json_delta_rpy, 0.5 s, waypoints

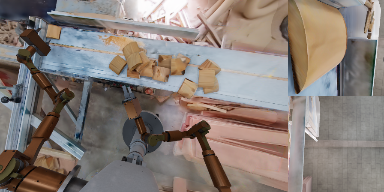R 488 115 238, 85 52 5, -6 1 100, 84. L 777 895 67, 85 22 -48, 49 0 87, 78. Base. Head 12 46. Camera 468 -28 762, 0 8 -100, 20 -98 -8

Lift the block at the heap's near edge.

{"right": {"position": {"x": 0.0, "y": -0.2, "z": 0.0}, "rotation": {"roll": 0.0, "pitch": -0.1, "yaw": 0.0}}, "left": {"position": {"x": -15.8, "y": -1.8, "z": 16.8}, "rotation": {"roll": -0.6, "pitch": -0.2, "yaw": 0.1}, "grip": 1.00}, "head": {"pan": -0.1, "tilt": -0.1}}
